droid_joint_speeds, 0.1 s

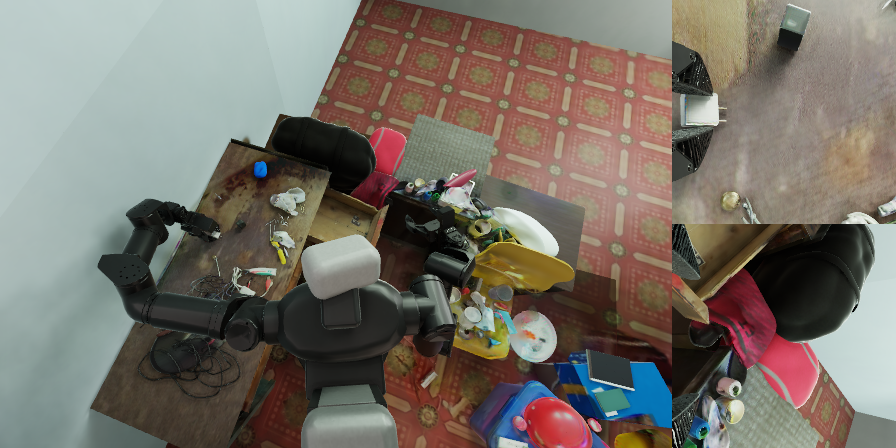R joints 19 -8 -27 -153 17 70 59, 381 -332 122, 78 23 -58, 29 -96 1, 92. L joints 60 103 31 -74 10 -32 -61, 364 505 29, -8 -19 -98, -93 38 0, 25. Camera 4 3 1162, 31 -1 -95, -7 -100 -1

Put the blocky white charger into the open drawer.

[0.00, 0.00, 0.00, 0.00, 0.00, 0.00, 0.00, 0.00, -0.19, -0.12, 0.04, -0.04, 0.00, -0.01, -0.24, 1.00]
